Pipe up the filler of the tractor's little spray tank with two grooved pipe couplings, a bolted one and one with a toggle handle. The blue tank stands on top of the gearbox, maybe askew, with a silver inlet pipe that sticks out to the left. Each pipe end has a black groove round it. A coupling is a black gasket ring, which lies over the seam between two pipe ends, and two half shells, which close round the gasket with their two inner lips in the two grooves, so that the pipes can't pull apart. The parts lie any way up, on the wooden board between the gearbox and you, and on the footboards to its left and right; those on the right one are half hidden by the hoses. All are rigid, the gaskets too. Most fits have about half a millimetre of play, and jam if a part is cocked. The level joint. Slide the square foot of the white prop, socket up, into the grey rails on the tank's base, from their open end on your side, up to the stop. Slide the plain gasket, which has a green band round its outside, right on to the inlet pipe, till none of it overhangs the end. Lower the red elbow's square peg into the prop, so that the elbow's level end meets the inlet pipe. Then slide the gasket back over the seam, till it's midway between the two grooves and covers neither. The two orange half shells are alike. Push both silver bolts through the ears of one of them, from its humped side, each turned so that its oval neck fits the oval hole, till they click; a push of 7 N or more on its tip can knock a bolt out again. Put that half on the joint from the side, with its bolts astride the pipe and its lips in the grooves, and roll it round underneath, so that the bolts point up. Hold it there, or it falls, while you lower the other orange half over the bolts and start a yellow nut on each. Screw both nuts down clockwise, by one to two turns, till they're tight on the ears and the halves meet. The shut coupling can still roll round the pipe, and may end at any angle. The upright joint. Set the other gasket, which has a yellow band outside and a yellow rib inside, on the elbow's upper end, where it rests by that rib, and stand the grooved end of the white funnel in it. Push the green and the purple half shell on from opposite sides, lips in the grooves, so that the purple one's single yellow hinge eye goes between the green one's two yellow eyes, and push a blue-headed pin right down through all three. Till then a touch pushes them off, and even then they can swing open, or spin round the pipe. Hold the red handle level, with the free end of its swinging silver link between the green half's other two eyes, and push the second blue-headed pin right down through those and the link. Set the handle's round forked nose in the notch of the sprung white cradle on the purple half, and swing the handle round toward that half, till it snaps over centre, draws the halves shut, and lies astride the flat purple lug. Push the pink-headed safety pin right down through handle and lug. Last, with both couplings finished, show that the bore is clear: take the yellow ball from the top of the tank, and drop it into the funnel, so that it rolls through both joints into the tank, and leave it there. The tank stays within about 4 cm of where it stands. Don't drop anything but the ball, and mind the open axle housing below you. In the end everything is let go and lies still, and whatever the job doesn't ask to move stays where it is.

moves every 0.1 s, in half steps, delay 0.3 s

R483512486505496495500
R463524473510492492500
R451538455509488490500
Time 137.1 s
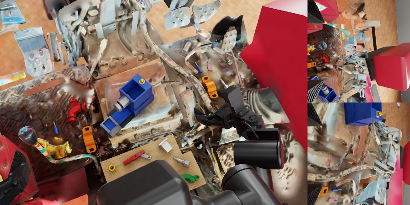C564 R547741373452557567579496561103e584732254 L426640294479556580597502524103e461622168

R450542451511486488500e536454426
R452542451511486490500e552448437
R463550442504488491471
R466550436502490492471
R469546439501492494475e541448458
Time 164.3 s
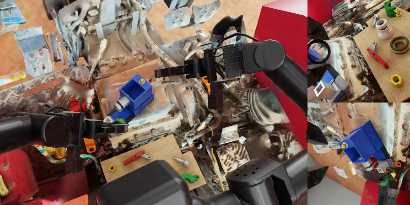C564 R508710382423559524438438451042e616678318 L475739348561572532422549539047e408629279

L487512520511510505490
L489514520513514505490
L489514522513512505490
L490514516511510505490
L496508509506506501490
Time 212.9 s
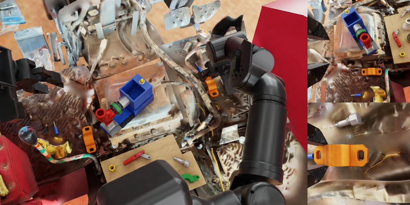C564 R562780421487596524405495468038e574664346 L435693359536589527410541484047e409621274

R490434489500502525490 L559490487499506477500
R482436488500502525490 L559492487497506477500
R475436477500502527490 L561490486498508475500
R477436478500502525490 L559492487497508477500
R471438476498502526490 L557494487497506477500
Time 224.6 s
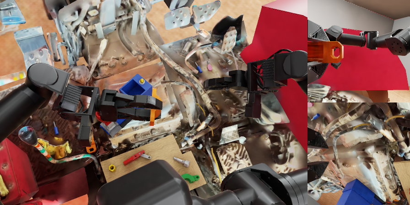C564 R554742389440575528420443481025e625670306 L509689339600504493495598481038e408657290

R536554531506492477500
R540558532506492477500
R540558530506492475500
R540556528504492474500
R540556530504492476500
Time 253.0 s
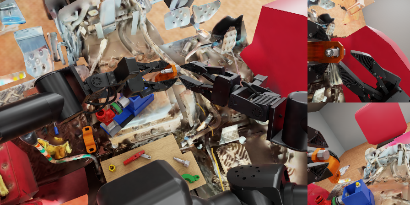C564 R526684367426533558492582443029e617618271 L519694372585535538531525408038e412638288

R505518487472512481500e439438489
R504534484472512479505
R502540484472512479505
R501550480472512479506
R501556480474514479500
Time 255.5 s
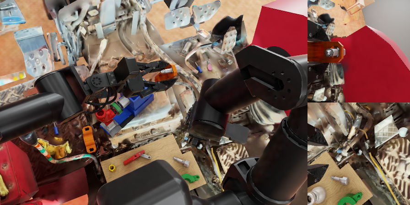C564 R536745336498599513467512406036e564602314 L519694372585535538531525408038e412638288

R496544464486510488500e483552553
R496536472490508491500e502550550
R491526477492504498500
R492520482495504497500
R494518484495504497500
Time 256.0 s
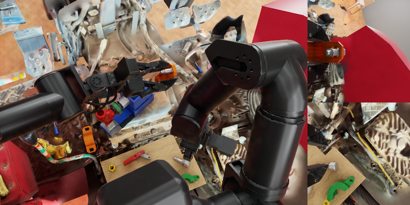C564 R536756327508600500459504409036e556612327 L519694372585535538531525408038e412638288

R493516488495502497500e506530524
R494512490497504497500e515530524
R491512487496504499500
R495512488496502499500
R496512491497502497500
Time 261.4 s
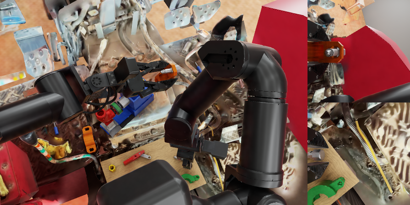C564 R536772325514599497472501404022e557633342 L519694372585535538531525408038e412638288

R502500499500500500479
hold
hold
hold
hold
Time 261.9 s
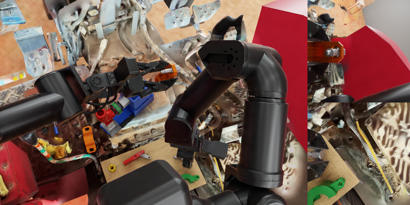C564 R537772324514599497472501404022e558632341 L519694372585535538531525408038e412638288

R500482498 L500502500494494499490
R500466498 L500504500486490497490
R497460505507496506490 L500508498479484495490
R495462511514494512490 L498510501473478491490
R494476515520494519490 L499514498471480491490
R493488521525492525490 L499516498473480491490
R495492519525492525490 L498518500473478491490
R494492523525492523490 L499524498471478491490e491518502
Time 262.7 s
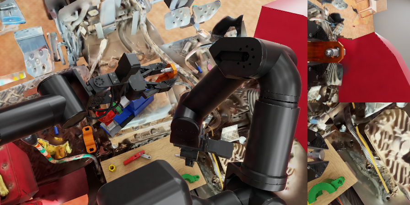C564 R537765326507600506476507403022e566628338 L519697373581539544546503411038e412638288

R493492529525492523490 L498528500472480489490e491524504
R492490533525492523490 L498528500472480487490
R493488539525494523490 L498534500471480491490
R492488543525494523490 L498536500471480491490
R490486551525494523490 L500536500472480489490
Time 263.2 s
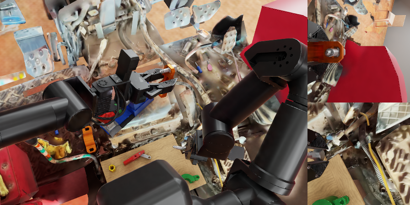C564 R535763335484594530482527405022e584630334 L518703373575544550562478425038e411640288

R489482553525494523490 L500538500471480491490
R489478561527494523490e561526468 L500540500471480491490
R492476566528494521490 L502538500471480491490
R494472567525492523490 L500540500469480491490
R497470565525492523490 L502540500471480491490e502536511
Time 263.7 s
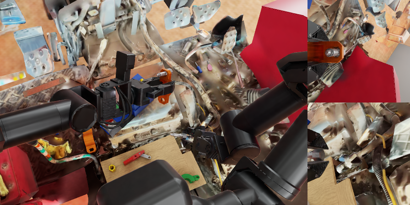C564 R531759348462579548483545413022e600636328 L517713374569551551572455448038e412645290

R503468563525492523490 L501540502471480491490e502538511
R502470550524492520490 L502536499474482490490
R507482532516496512490 L502524500483488494490
R502482525515496514490 L502522500484488496490
R498476526517492516490 L501524502483486496490
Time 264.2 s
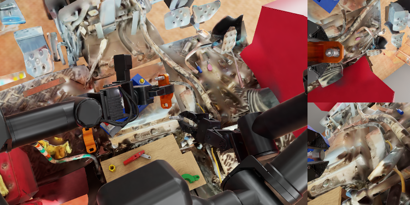C564 R529751362443557559480560423022e609640322 L516722375564559550575438476038e413652293

R502482525515494514490 L502524500483488494490
R504488517509498506490 L502514499491494496490e496526501
R501490513508498508490 L500510500492494498490e494528501
R495486511514496512490 L500510500491492496490
R499490512514496512490 L500510500493494496490
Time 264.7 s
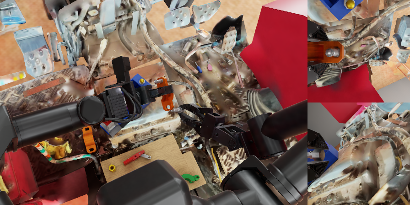C564 R529747366434544562477566429022e613645320 L517727375561563548575434491038e414656294

R500488510510496511490 L498510500492494498490
R502490511506498508490 L498506501494496499490
R498492510510498509490 Le494524499
R494490509514496512490 Le493526496
R496492507510498511490
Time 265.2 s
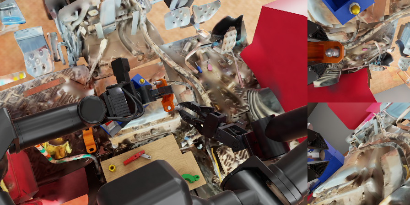C564 R528744368428532562474570434022e616650318 L516730375560565547573432500038e413660294

R499496506
R499496506
R499496506
R501496504
R499496504e495494505
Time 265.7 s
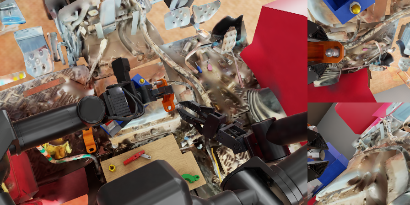C564 R527743369425524562471573438023e619655316 L516730375560565547573432500038e413663294

R500496502
hold
hold
hold
hold
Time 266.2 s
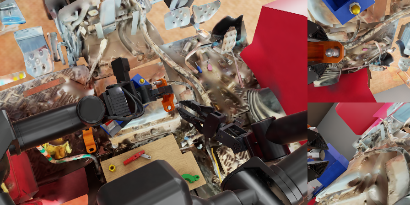C564 R527743369425523562471573438023e618654317 L516730375560565547573432500038e413663294

R498498500
R497496497499502498490
R495494495
R492490492
R495494495
R495494495
R497496495e492488508
R495496495e492488508
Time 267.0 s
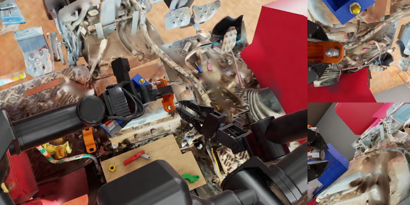C564 R526742368426524563471573438023e617652318 L516730375560565547573432500038e413663294

R495498495
R494498499
R496498501
R496498501
R496496499
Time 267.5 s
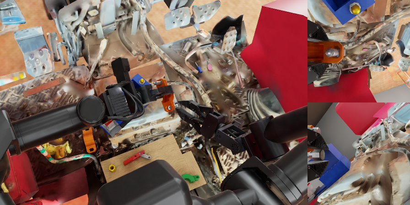C564 R525741368426524563471573438023e616651319 L516730375560565547573432500038e413663294

R495496497
R495496495
R496496493
R498498493
R499500494
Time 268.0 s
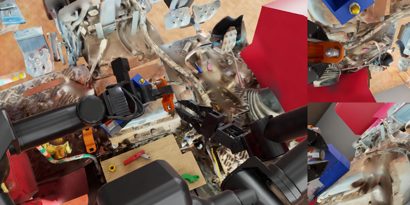C564 R525741368427525563471573438023e615651319 L516730375560565547573432500038e413663294

R497498497
R494496499
R493492496e492490508
R493492494e490488508
R491494494
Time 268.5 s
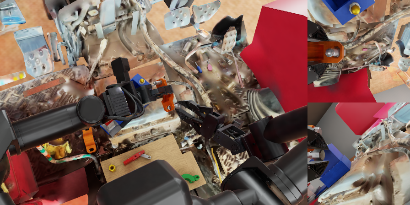C564 R525740367427524563471573438023e615650319 L516730375560565547573432500038e413663294

R491496494
R491494494
R492492492
R492490492
R492490492
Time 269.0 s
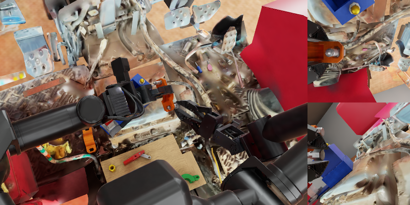C564 R523739366426525563471573438023e614649320 L516730375560565547573432500038e413663294

R491490494
R489490493
R493494494
R495494495
R495494497
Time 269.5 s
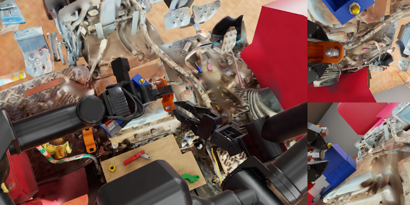C564 R522737365426525563471573438023e613647321 L516730375560565547573432500038e413663294

R493494496
R493494496
R493492494
R493492494
R493494494
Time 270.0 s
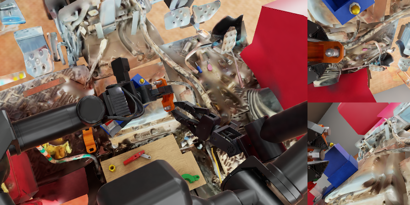C564 R520736364426525563471573438023e613646321 L516730375560565547573432500038e413663294

R495494497
R493492496
R491490494
R491492494
R493494496
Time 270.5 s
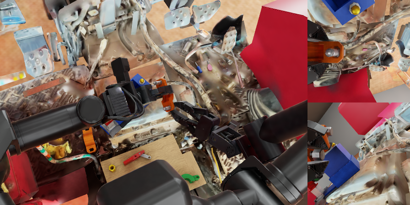C564 R520735364427525563471573438023e612646321 L516730375560565547573432500038e413663294

R495494497
R495494497
R495494497
R495494497
R500500500
R500500500
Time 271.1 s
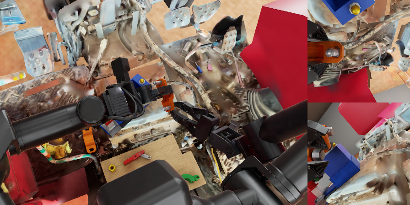C564 R519734363427525563471573438023e612645321 L516730375560565547573432500038e413663294

hold
hold
R500500500500500500514
R500500500500500500507
R500500500500500500505
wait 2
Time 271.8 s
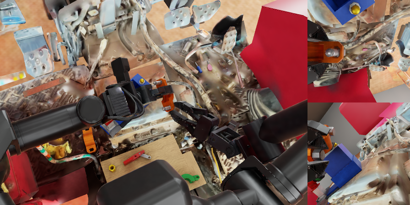C564 R519734363426524563471573438029e612645321 L516730375560565547573432500038e412663294

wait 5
L484484490503498505490
L466468479504498507490
R510498494 L462444497511490507490
R519496490 L464434520515480506490
R513500489 L484448517512486501490
R519498482 L501466523508484492490
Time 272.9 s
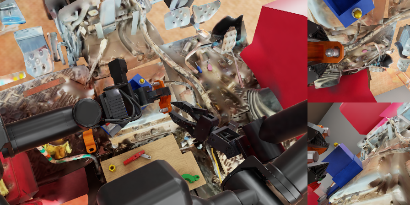C564 R519733363426524563471573438029e612644321 L511725373555566551576435501038e410661292

R529492474 L508472537508476483490
R521498482487504511500 L515478530507474479490
R508502494476506521500 L520484521506476477490
R505504503474506524506 L517488516504476474490
R505504505474506524506 L515490514504476474490
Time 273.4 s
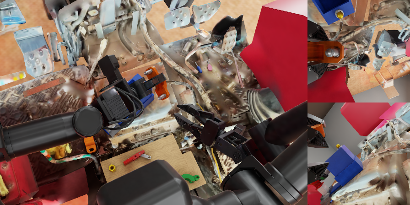C564 R523731358426523563467569436029e611641321 L509715382548556567569428510038e409662291

R507506506474508524509 L515492508505478472490
R505508503474508524506 L516492504505480472490
R505508503474506524507 L510496500505480472490
R507506504473506526505 L511494498505480470490
R509506506474506524506 L508498494505480470490
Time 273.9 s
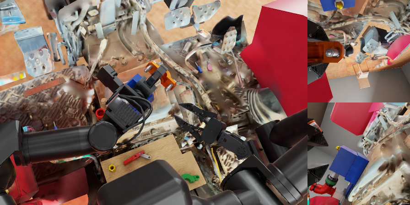C564 R523731358424520562450542424038e615646318 L510712386542542580547414520038e413674293

R507508504472506524500 L507498489506482468490
R507504504472506524505 L504500484506482468490
R507502506474506524500 L500502484506482468490
R507502506474506524505 L501504480506482468490
R507502504472506524500 L497506479506482468490
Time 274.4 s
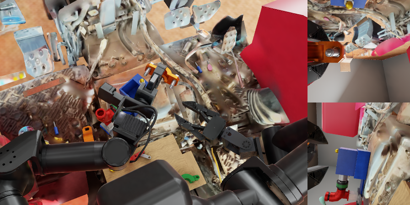C564 R524731360422517561440508421045e618653316 L510710386535526590519404520038e419689292

R507500504472504524500 L499508477505486472490
R508496502472504524500 L497510479503490478490
R506494501472506524500 L499504487503496488490
R504494501470504524500 L501500494
R504490499470504524500 L500494500
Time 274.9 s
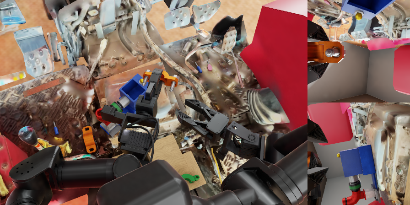C564 R526729362422514561438474426050e618656316 L508711382526514595493401516038e424704288

R504488499472504522500 L498494501e504514491
R504486499472504522500 L498494501e504516491
R503480503472504524500 L496502501
R501474502472506524500
R501468504472506524500 L500494502
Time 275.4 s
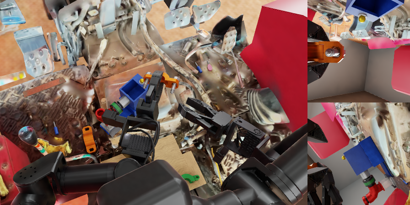C564 R528727364422514561443443441050e616651318 L509712381527513596491402516038e425708285

R501464506472506524500 L500496500
R500460510474506523500
R497458512476506523500
R497456512476508523500 Le506514491
R495458511474508523500 Le507516489
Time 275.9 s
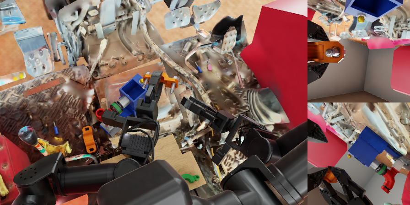C564 R529722365423515562455418464050e616640314 L508711381526512596491402515038e425709285

R493458511474508523500 L498506500
R490460514474508523500
R488464514476508523500
R491474512488506514500
R493484513489506510500
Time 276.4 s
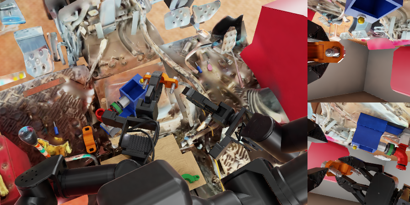C564 R529714367425517565472404492050e616630306 L508712381526513596491402515038e426710284

R489490510485506513500
R487486509487504513500 Le506512491
R491490510490504508500 Le506514491
R491494510492504506500 L500504500
R490496508492504508500
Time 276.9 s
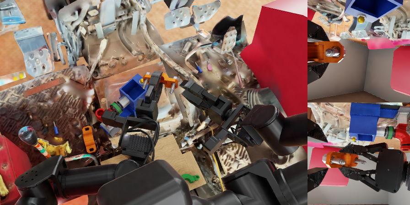C564 R526710370427517566484402507050e618629302 L508711381527512596492401515038e426711283

R490498508492504508500
R492498508494504507500
R497498505
hold
hold
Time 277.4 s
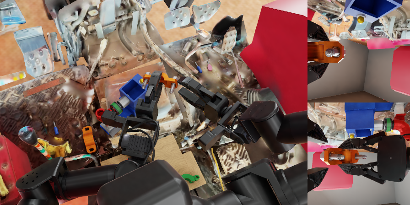C564 R523709372428517568490402515050e619631302 L508711381526512596491402515038e426712282

hold
R493502511500504500500
R486502517500506500500
R478502515
R478504513
R487502511
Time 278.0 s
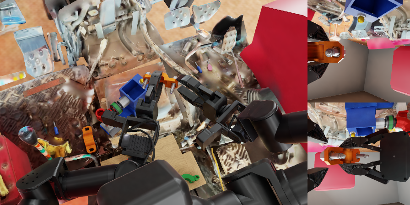C564 R523709374430517570491402515050e620634303 L508711381526512596491402515038e426712282

R491502510
R491504510
R491504510
R492502508
R495502505
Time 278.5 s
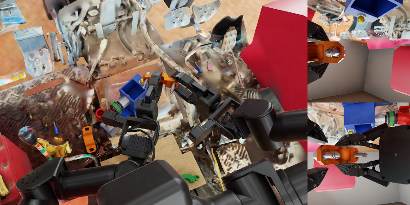C564 R519710377430517570491402515050e621640305 L508711381526512596491402515038e426712282

R495502505
R494504507
R497502505500500498460
R500502502500502498460
R500500500500500500460
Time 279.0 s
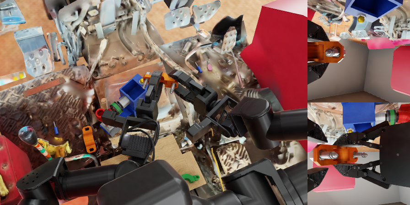C564 R517710378430517570491402515050e622643306 L508711381526512596491402515038e426712282

R500502500500500500464
R502502500500500500464
R502502499500500500464
hold
hold
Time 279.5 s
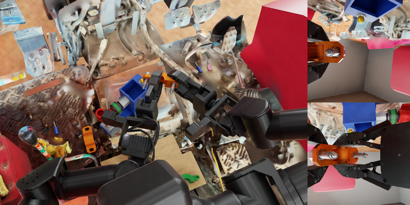C564 R517710379431517570491402515038e622644306 L508711381526512596491402515038e426712282

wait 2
L498500500500498500514
L498500500500498500513
L500500502500500500511
L500502500500500500505
R500496502 L498502501
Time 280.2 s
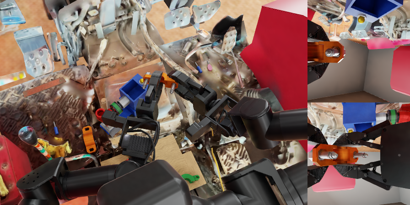C564 R517711378430517570491402515038e622644306 L508711381526512596491402515045e427712282

R500496502 L498504501
R498496501
hold
hold
hold
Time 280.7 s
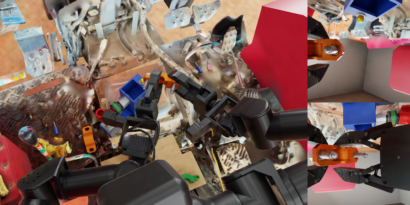C564 R517710379430517570491402515038e622645307 L508711381526512596491401515049e427712282

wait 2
R503506521508504500490 L497498487
R508512545515508499490 L495496476
R509522539505508487490 L492496465
R506520524494506474490 L487494460
R498504508486500472490 L491496463501504513500
R495494497479498474490 L494496472503508523500
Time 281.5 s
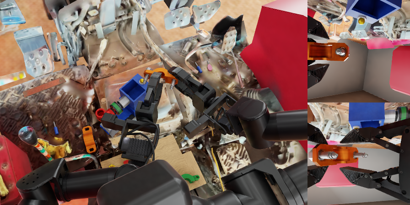C564 R518713385434517574487401510038e623648308 L507711377526512596491402515049e425711282

R491486494479496476490 L495494480505510532500e472464514
R490482491479494476490 L492494482506510536500e472462512
R490484491482494481490 L488502481505508538500
R491482494487496487490 L489498479507510539500
R496490499494498492490 L489496479508510537500e469454507
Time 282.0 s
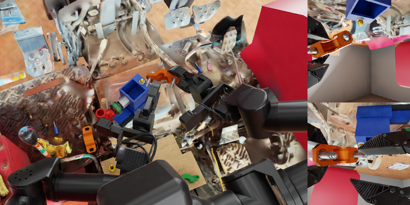C564 R518715384441547566463412530038e621642307 L506711369529516594512402513049e419705284

R497492503 L487498478508510537500e467462500
L481506477506510536500
L481504477505510538500
L479502476505510538500
L479502476506510536500
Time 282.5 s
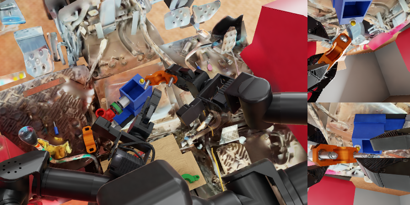C564 R517713383443554562457416534038e621639306 L504712363531522592545411506049e412693286

L475504475506510536500
L473506475505510538500
L471506475505510538500
L471506475504510536500
L469508476504510536500
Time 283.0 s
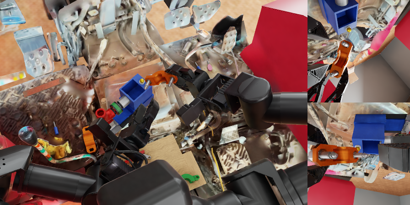C564 R517713384443554562457416534038e621639306 L499715356531530590572431497049e405680286

L467508476503510538500
L463510475501508537500
L462510477501508537500
L460514478499508537500
L456514477499508537500
